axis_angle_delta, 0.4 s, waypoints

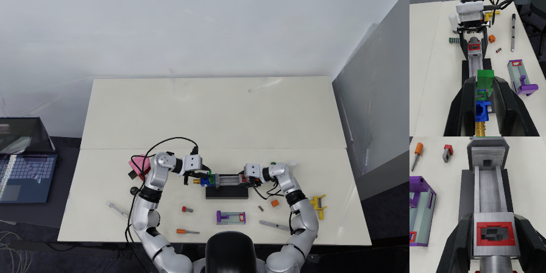R 329 -72 100, 1 81 -59, 100 -2 -1, 34. L 319 53 218, -6 -86 -52, -99 9 -4, 15. Camera -9 57 1138, 45 0 -89, -2 -100 -1

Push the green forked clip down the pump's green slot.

right position: 0.0 -0.1 0.0; rotation: 0.98 0.02 0.20 0.3; gripper: 0.0
left position: 1.2 0.0 -3.2; rotation: -0.81 0.43 0.41 9.4; gripper: 0.0
